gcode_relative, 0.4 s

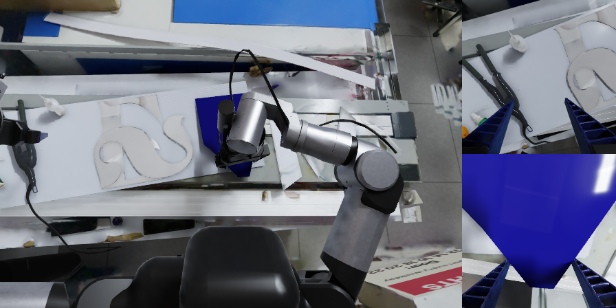R 339 -69 34, -3 2 -100, 24 -97 -2, 89. L 385 473 176, 37 -7 -93, -18 -98 0, 79. Camera 147 5 860, 26 -5 -96, -1 -100 5

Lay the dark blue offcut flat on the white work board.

T1 G91 G1 X17.9 Y10.8 Z-6.1 A-0.5 B-1.2 C-0.1 S62.5
T2 G91 G1 X0.0 Y0.0 Z0.0 A0.0 B0.0 C0.0 S79.2
